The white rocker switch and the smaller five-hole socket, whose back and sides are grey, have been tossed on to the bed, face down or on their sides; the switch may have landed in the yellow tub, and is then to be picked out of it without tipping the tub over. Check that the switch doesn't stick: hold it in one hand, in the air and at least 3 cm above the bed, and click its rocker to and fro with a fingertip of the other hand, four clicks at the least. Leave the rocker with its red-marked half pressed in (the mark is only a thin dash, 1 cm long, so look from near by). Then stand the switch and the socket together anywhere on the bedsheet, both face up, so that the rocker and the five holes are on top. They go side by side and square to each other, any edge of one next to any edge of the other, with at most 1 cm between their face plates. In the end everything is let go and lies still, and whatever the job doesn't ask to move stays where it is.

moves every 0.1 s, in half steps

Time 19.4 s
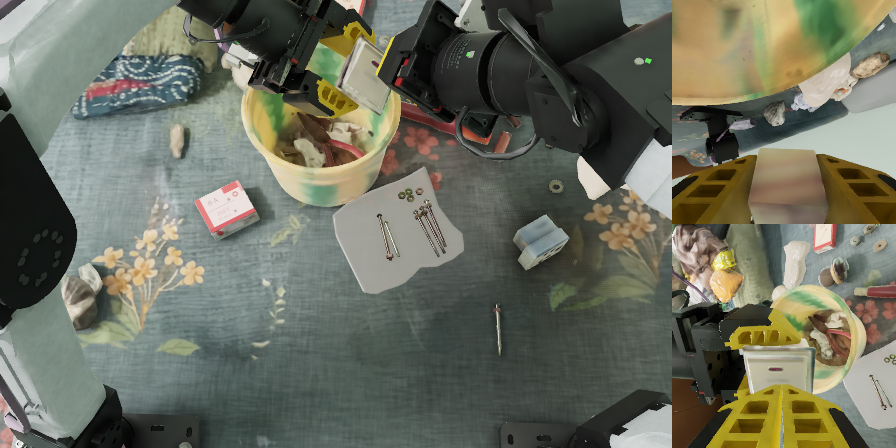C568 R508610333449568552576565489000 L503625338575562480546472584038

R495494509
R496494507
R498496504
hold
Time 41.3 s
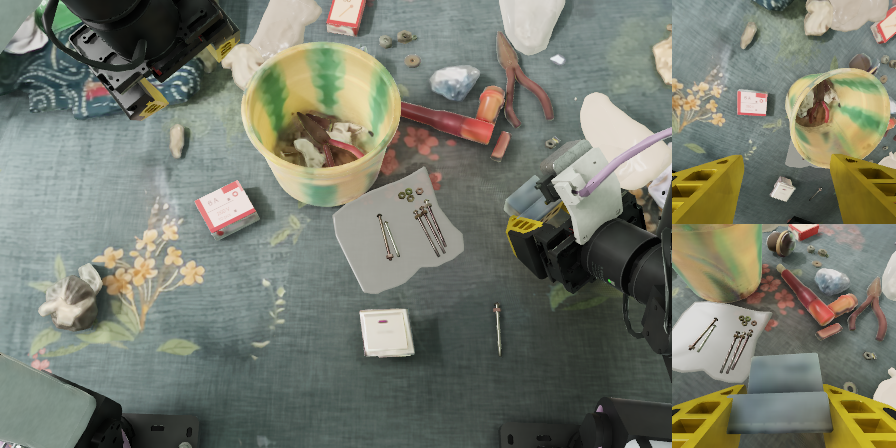C568 R545645313456563564578491562046 L462612334507598520578482560058

R454502438459486454490
R462492449467488452490
R469494458472490451490
R469500460475490450490
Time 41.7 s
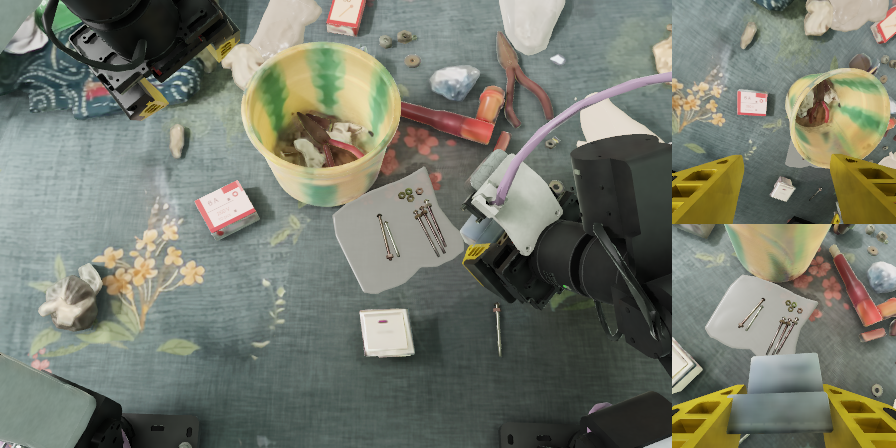C568 R533641305462580547564486576046 L462612334507598520578482560058

R469504465478488449490
R468502467481488448490
R466500470482486449490
R464500471484486450490
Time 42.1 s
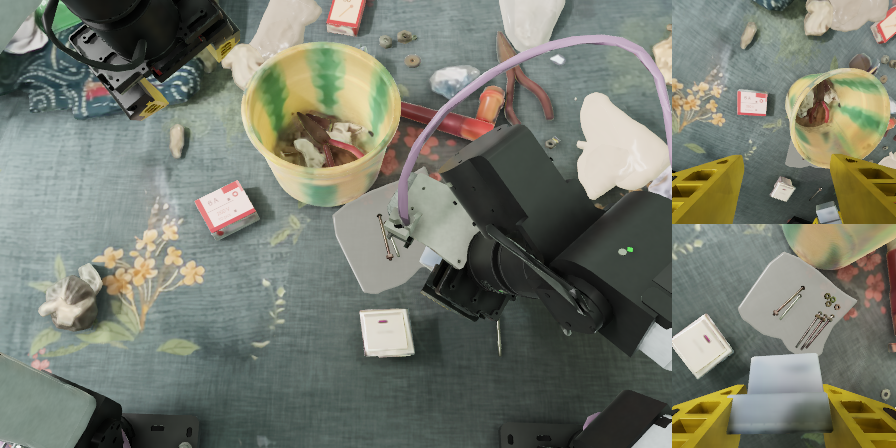C568 R522641299477592532547482586046 L462612334507598520578482560058

R465502472486486451490
R464502471486484451490
R464508471486482451490
R465512469486480451490
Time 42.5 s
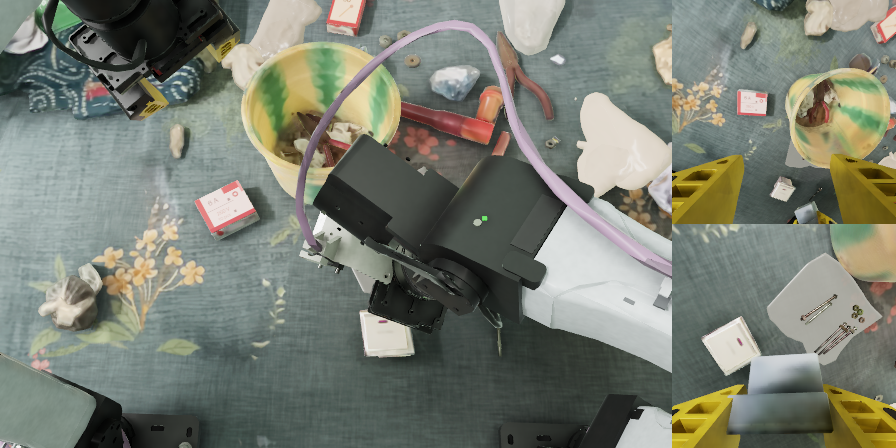C568 R511641295493597522531481593046 L462612334507598520578482560058

R466518467484478450490
R466522467485476448490
R466528467485476448490
R468534467485474448490
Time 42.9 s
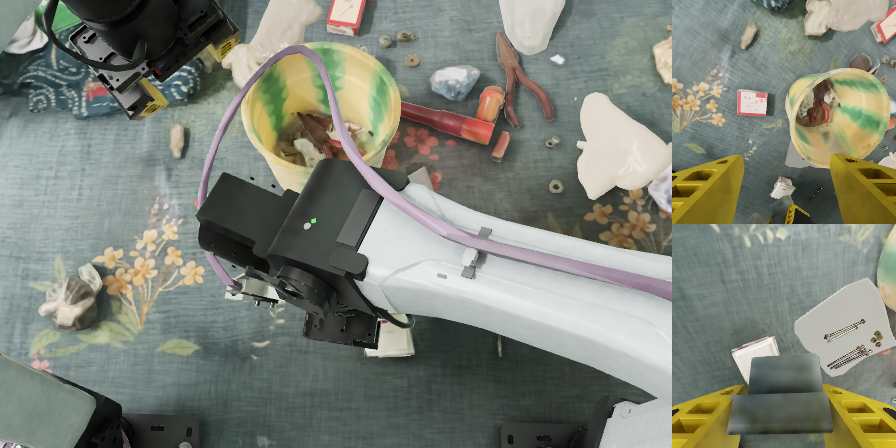C568 R500644290511598515513484598046 L462612334507598520578482560058

R473540467483474447490
R476542469483474447490
R496550477482480449490
R518550485485486453490
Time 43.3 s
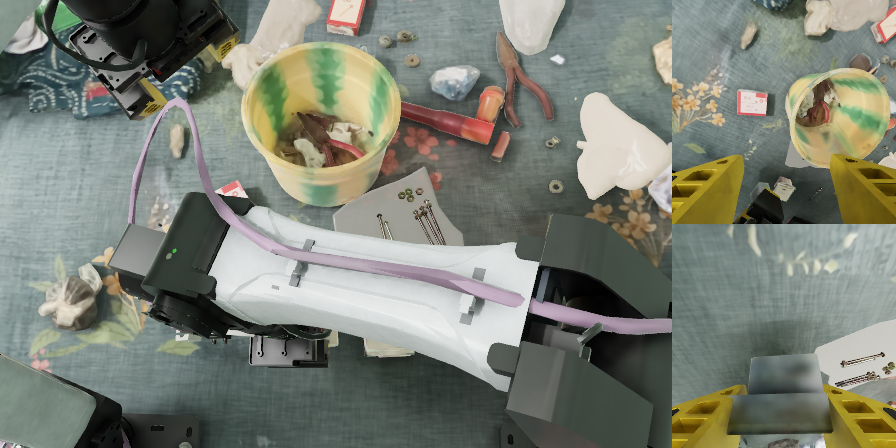C568 R491653286528596509500490600046 L462612334507598520578482560058

R534546492486490458490
R536536492488492464490
R532528495490494469490
R530524496492494473490
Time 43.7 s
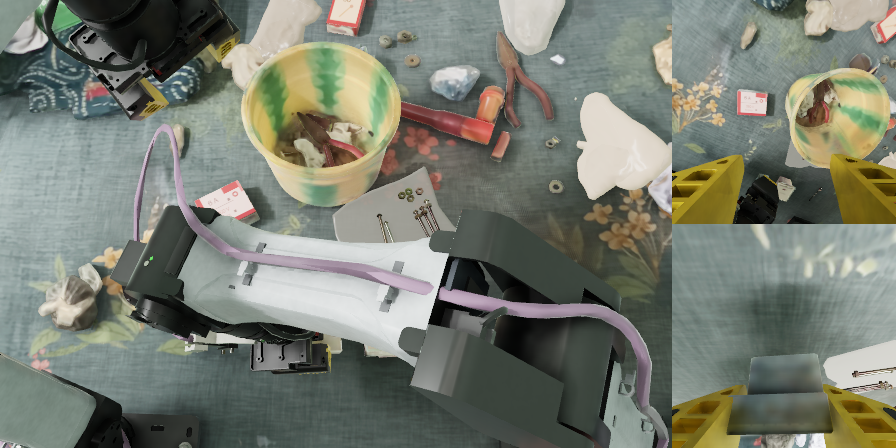C568 R492659285539592506497495600046 L462612334507598520578482560058

R530520496493496476490
R530518496493496476490
R529518498493496476490
R529518498493496476490
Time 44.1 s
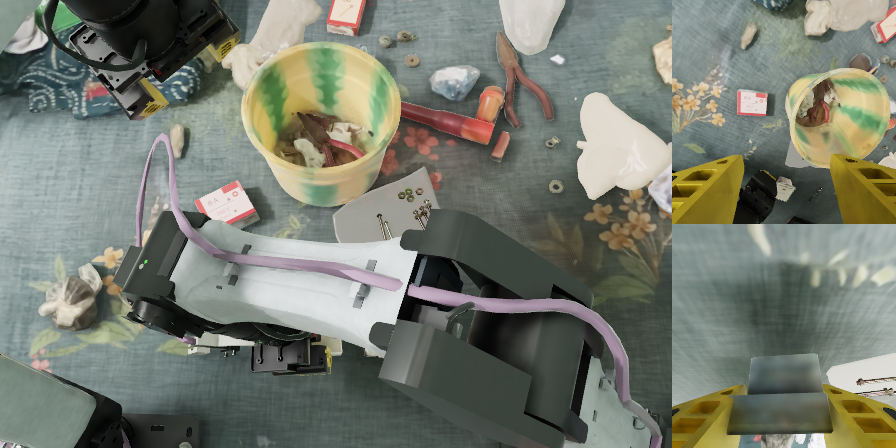C568 R492662285542591504497497600046 L462612334507598520578482560058

R531516497493496476490
R531510497492496477490
R531504497493496480490
R530500496494496483490
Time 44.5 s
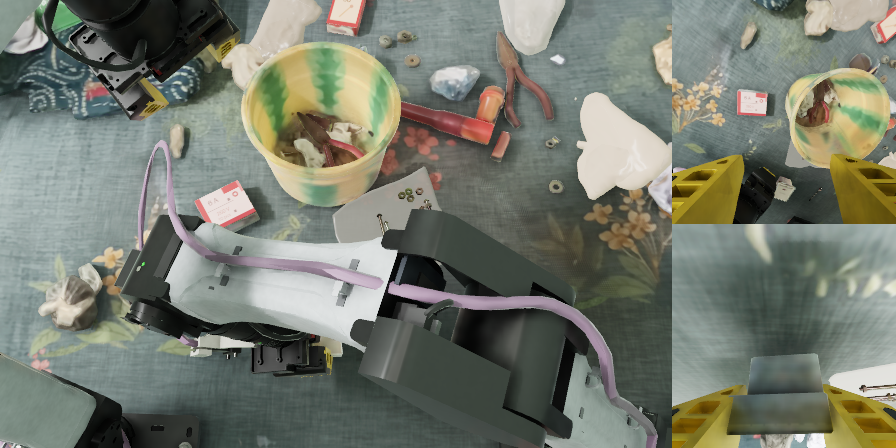C568 R492664285544590504496498600046 L462612334507598520578482560058

R530498496494496483490
R530498496494496483490
R531498497494498481490
R527500497495498484490
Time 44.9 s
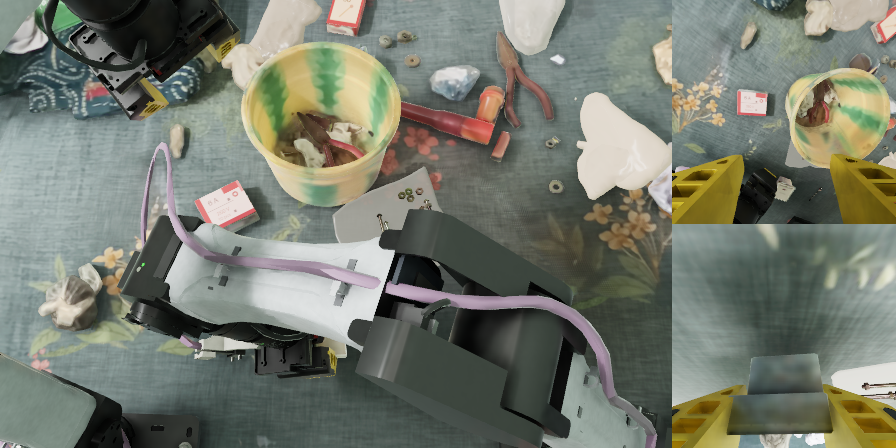C568 R494664285548588502495500600046 L462612334507598520578482560058

R520500497498498487490
R512498500499498493490
R506496501
hold
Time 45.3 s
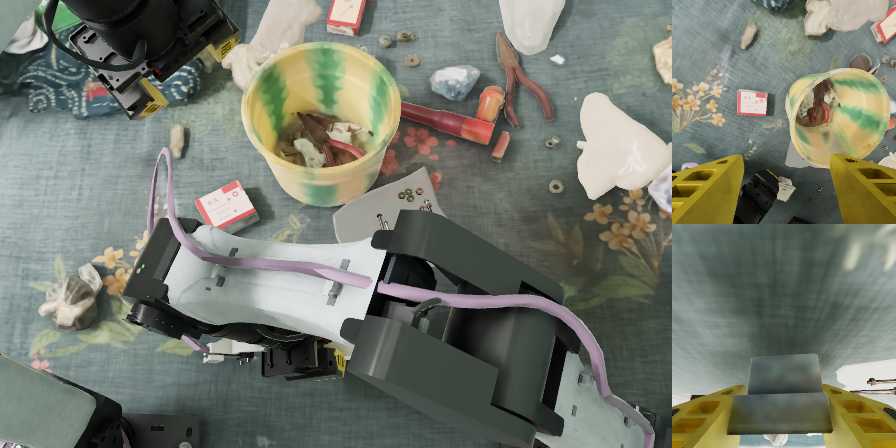C568 R496664284551586502494501600046 L462612334507598520578482560058

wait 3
R502506501
R506510501
R509512500
R507514499
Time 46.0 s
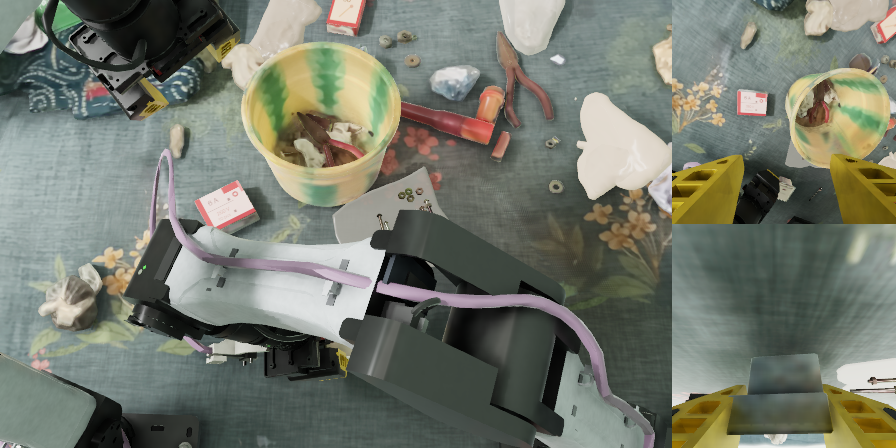C568 R497664284552585502494501600046 L462612334507598520578482560058

R504516500
R499516502
R501518503
R501516503
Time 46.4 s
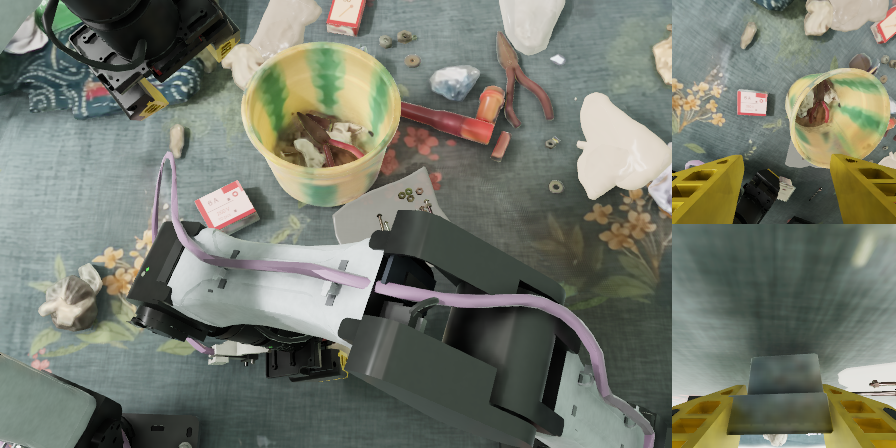C568 R497665284552585502494501600046 L462612334507598520578482560058

R502514501
R502512501
R502512501
R502512501
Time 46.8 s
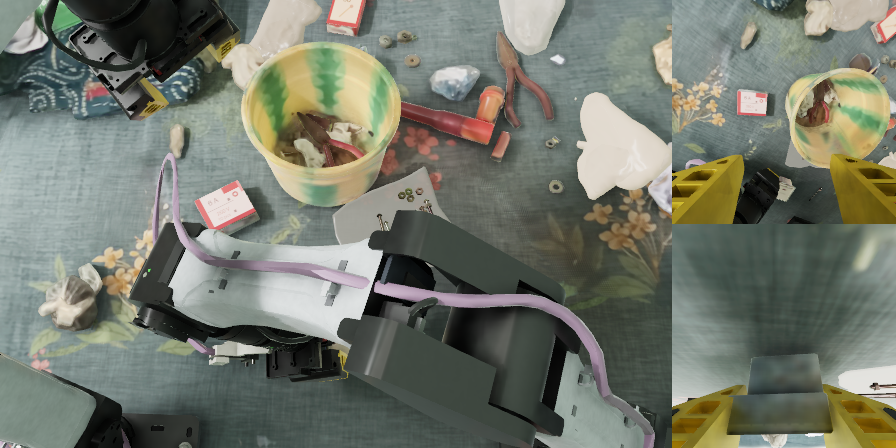C568 R497666284552586502494501600046 L462612334507598520578482560058

R502508501
R501506503
hold
hold
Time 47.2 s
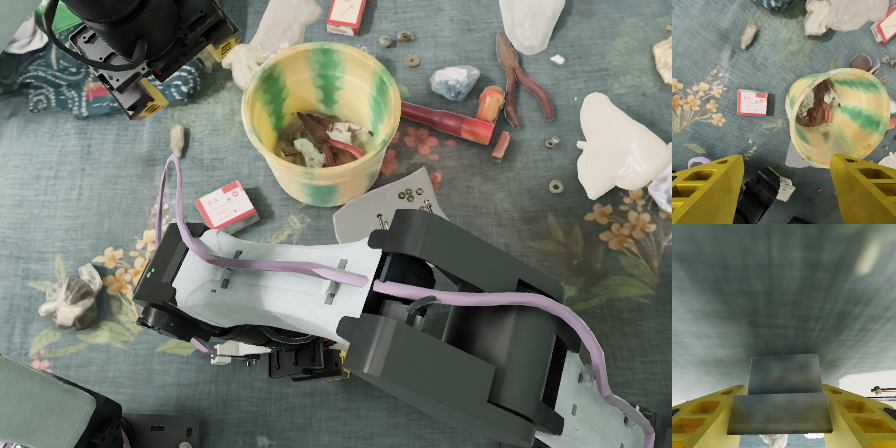C568 R497667284551586502494501600046 L462612334507598520578482560058

hold
R500500500499500502522
R500500500499500502522
R500500500500500500516
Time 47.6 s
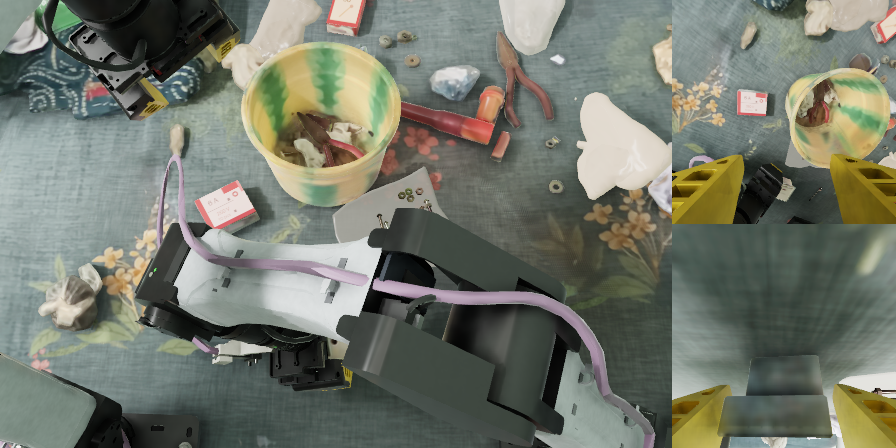C568 R497667285552586502494501600067 L462612334507598520578482560058

hold
R496496498
R496496498
R496496498
R498496499
R487458499501500514500
R473420499499502527500
R478410499499500543500
R488412498498500554500
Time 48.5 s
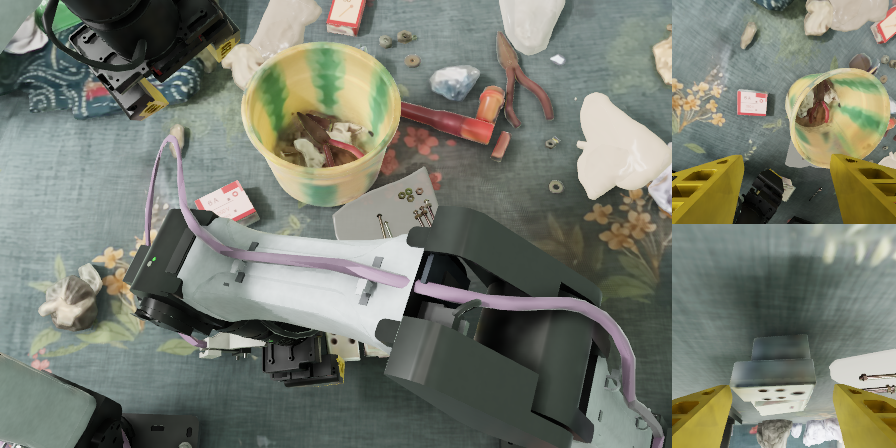C568 R495659285541591504494499600067 L462612334507598520578482560058

R505432496497500555500
R506456497494500556500
R496468498493498558500
R489468499496498562500
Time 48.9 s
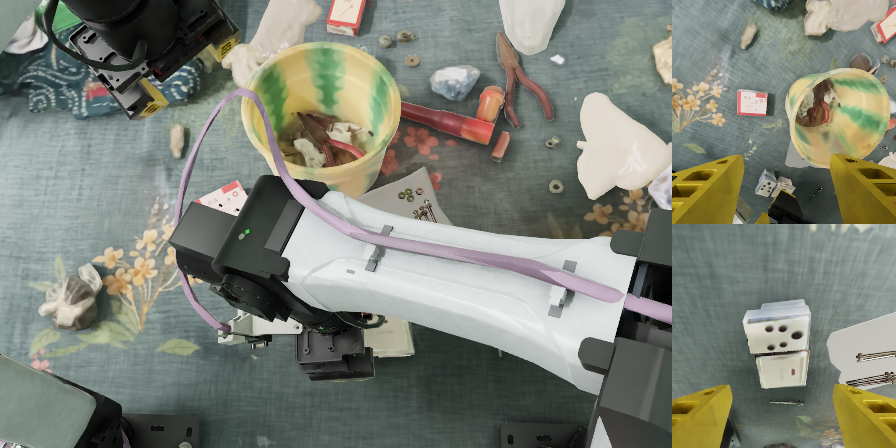C568 R500651285518598501496499600067 L462612334507598520578482560058

R481474501496496548500
R475482500498496533500
R471494498498496520500
R479500497499496513500
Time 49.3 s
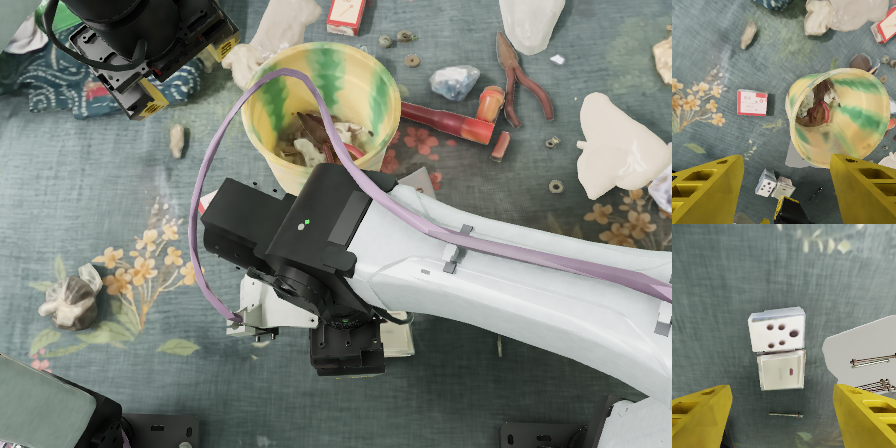C568 R499648285505600501495499600067 L462612334507598520578482560058

R483500498499498511500
R486500497499498511500
R490500497498500508500
R494498499
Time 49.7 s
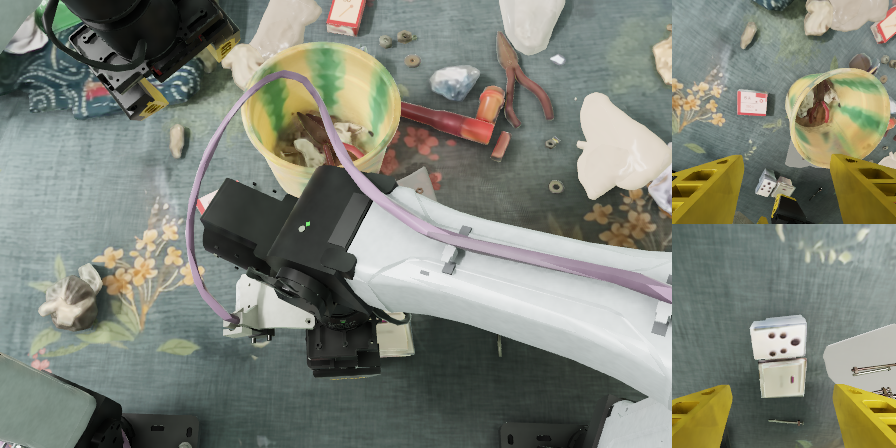C568 R498649285502600500494500600067 L462612334507598520578482560058

R496494500
R497494501
R500496500
hold
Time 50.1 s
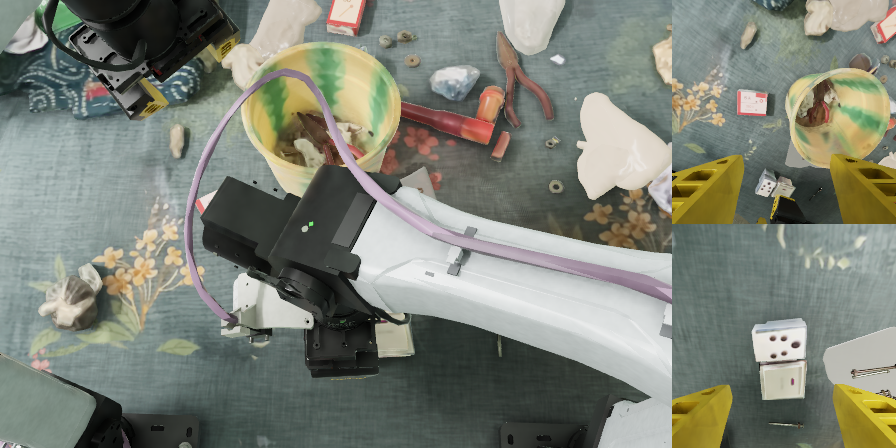C568 R497648285501600500494500600067 L462612334507598520578482560058

hold
hold
hold
hold
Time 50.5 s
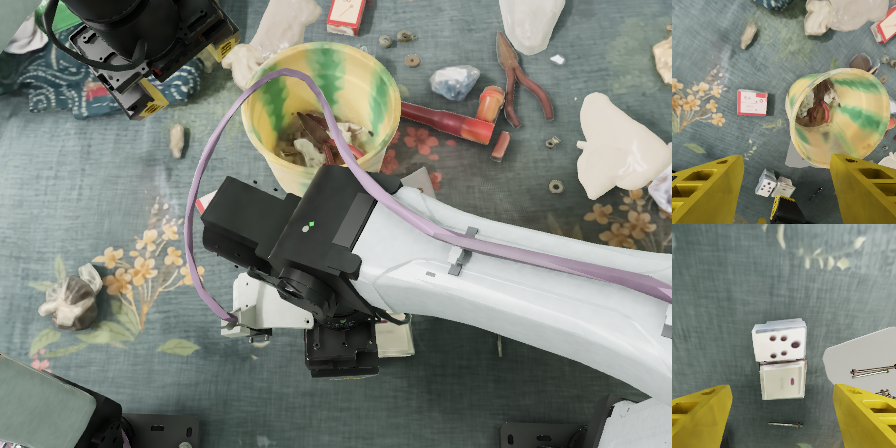C568 R497648285500600500494500600067 L462612334507598520578482560058

hold
hold
hold
hold
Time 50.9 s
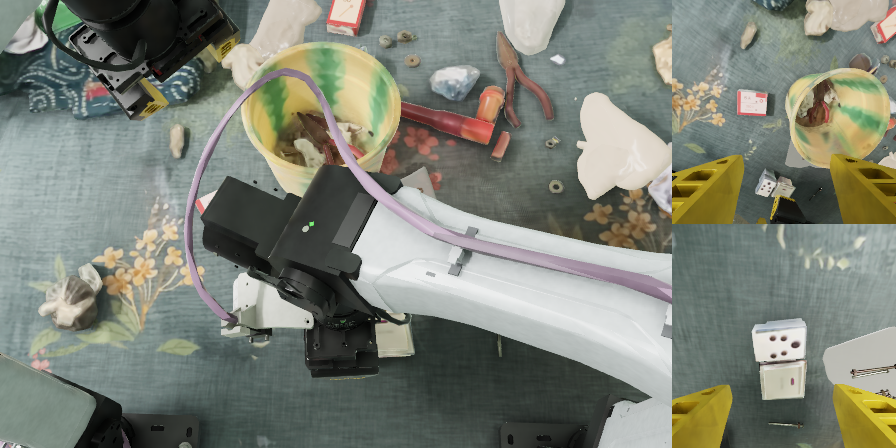C568 R497648285500600500494500600067 L462612334507598520578482560058

hold
hold
hold
hold
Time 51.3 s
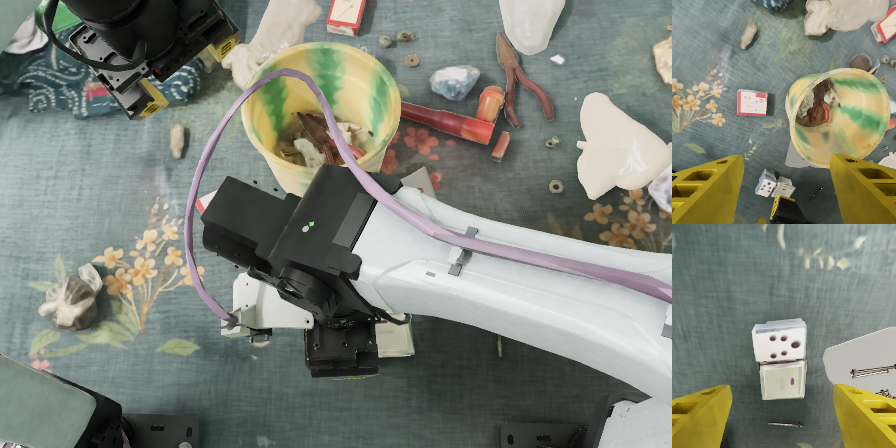C568 R497648285500600500494500600067 L462612334507598520578482560058

done
